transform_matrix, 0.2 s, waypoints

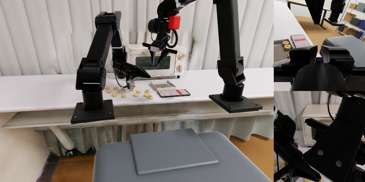R 277 -30 161, -12 26 -96, -50 -85 -17, 22. L 271 4 100, -56 -80 -23, -83 50 25, 9. Camera -470 174 352, 91 -14 -40, -15 -99 0
right matrix: 0.857 -0.502 -0.120 0.277 -0.461 -0.848 0.261 -0.030 -0.232 -0.168 -0.958 0.161; gripper: 0.022
left matrix: 0.088 -0.826 -0.557 0.271 -0.327 0.504 -0.799 0.004 0.941 0.253 -0.226 0.100; gripper: 0.009

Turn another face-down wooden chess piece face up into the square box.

right matrix: 0.877 -0.468 -0.107 0.276 -0.430 -0.865 0.258 -0.030 -0.214 -0.181 -0.960 0.157; gripper: 0.023
left matrix: 0.055 -0.817 -0.574 0.272 -0.368 0.518 -0.772 0.009 0.928 0.253 -0.272 0.099; gripper: 0.040
